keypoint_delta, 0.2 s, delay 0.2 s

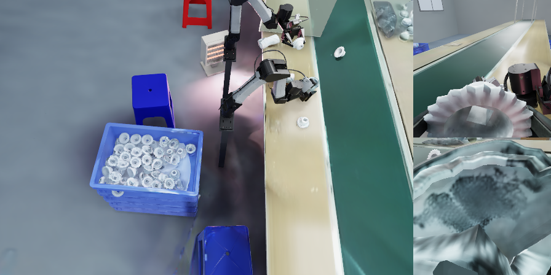R 596 1341 1011, 84 23 49, 49 8 -87, 67. L 492 1152 1167, 34 0 -94, -94 -1 -34, 69. Camera 1389, 0 89 46, 100 0 0

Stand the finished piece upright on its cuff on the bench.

R501501501526503455474494547 L500500500539500514462500486
